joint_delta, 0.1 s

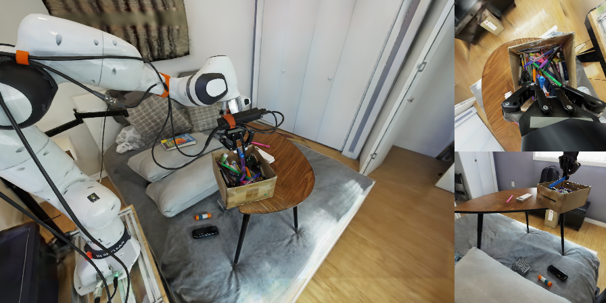R joints 25 -13 -28 -125 -24 118 -52, 515 -97 153, 10 -28 -95, -88 42 -22, 16. Camera 135 -536 575, 47 66 -58, 81 -58 0

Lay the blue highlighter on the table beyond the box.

R495495502495500503499485
